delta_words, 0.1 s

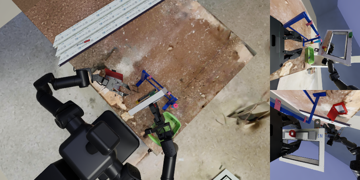R 106 1149 151, -40 -15 90, -29 -92 -28, 54. L -43 1264 221, 89 28 -37, -43 19 -88, 30. Camera 1492, 0 98 18, 100 0 0

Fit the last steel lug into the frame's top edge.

R right 0 tipaway 0 close 42 L left 26 down 23 away 10 tipnear 3 ccw 10 tipleft 4 close 1
